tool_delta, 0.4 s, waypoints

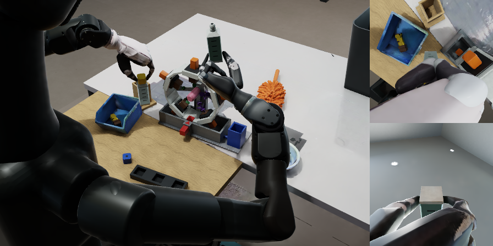R 69 475 806, -1 -39 92, -99 14 5, 32, tips -14 87 168, -12 133 175, -20 99 121, -39 101 117, -57 106 111. L -143 637 942, 5 100 -8, 98 -3 21, 24, tips 8 101 163, 7 147 175, 24 114 117, 31 107 108, 55 106 110. Camera 834, -1 65 76, 100 2 0

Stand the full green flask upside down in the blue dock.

R500500500500500500468t500500500i500500500l500500500 L629506460491486446476t500500500i500500500l500500500
